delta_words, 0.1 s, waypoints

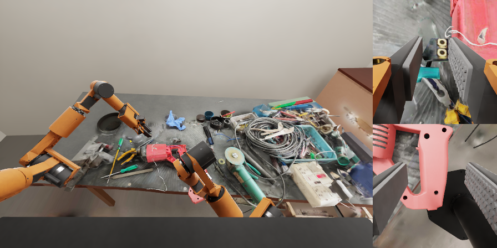R 73 666 243, 27 95 18, 56 0 -83, 54. L -202 624 524, 42 90 6, 6 3 -100, 25. Base. Camera 751, 0 73 69, 100 0 0

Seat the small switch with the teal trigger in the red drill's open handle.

R right 0 tipaway 0 open 1 L right 28 up 1 near 11 cw 1 tipright 1 close 6 B500500500
